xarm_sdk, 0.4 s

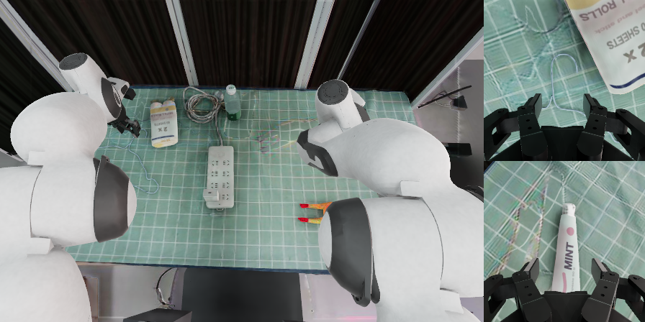R 695 -298 77, 24 -30 -92, -79 -61 0, 65. L 646 423 76, -1 -1 -100, -27 -96 1, 52. Camera 200 -28 884, 41 5 -91, 8 -100 -2
right.set_servo_cartesian([694.7, -297.6, 77.1, -179.8, -22.4, -52.2])
right.set_gripper_position(650)
left.set_servo_cartesian([645.5, 423.5, 75.7, 179.3, 0.7, -15.4])
left.set_gripper_position(522)

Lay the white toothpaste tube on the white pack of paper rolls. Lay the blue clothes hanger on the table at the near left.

right.set_servo_cartesian([693.1, -311.6, 76.2, -180.1, -24.0, -53.8])
left.set_servo_cartesian([651.7, 426.8, 67.7, 180.0, 0.2, -14.1])
left.set_gripper_position(523)
